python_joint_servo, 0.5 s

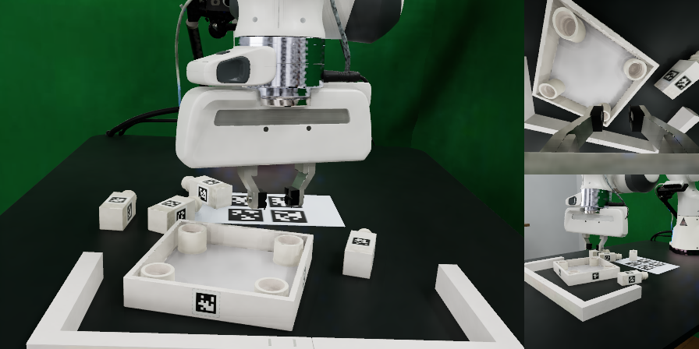R joints -3 20 0 -137 6 165 19, 514 -33 98, 9 2 -100, -27 96 -1, 26. Camera 1087 -109 289, -95 10 -28, 9 99 5
arm.servo_j([-0.052, 0.350, -0.004, -2.398, 0.108, 2.871, 0.336])
arm.gripper.move(0.026)

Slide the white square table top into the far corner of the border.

arm.servo_j([-0.096, 0.380, -0.085, -2.373, 0.156, 2.833, 0.443])
